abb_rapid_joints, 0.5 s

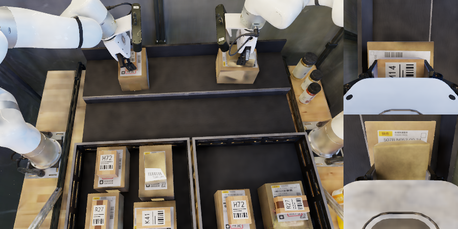R joints 125 5 -167 54 0 59 -38, 288 -215 204, -1 0 -100, 100 -7 -1, 66. L joints 30 -11 13 42 -19 38 56, 291 187 198, 1 -34 -94, -100 -4 0, 77. Camera -321 50 988, 43 0 -90, -4 -100 -2
T_ROB_R: MoveAbsJ [124.9,5.4,-167.2,54.0,0.2,58.6,-37.5], vmax, fine, tool0;
T_ROB_R: g_MoveTo 66.5;
T_ROB_L: MoveAbsJ [30.0,-11.3,13.5,42.0,-19.4,37.8,55.8], vmax, fine, tool0;
T_ROB_L: g_MoveTo 77.5;

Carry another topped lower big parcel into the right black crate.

T_ROB_R: MoveAbsJ [124.6,7.4,-167.8,51.9,1.1,58.0,-38.5], vmax, fine, tool0;
T_ROB_R: g_MoveTo 83.7;
T_ROB_L: MoveAbsJ [27.8,-6.3,12.1,47.9,-21.1,37.5,54.5], vmax, fine, tool0;
T_ROB_L: g_MoveTo 84.3;
